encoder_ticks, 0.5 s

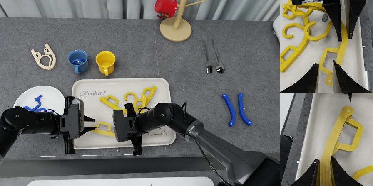R joints 41 87 -57 42 45 -86, 212 4 53, -1 62 -78, 98 15 11, 13. L joints -14 73 -48 -57 57 108, 230 93 104, 21 -69 -69, -97 -4 -25, 19. Camera 12 -16 745, 45 -7 -89, -5 -100 6
2519,3041,1396,2531,2559,1068,13,1889,2877,1506,1401,2702,3272,19

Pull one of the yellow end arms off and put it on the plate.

2483,3041,1378,2545,2648,969,0,1849,2929,1486,1395,2697,3275,21
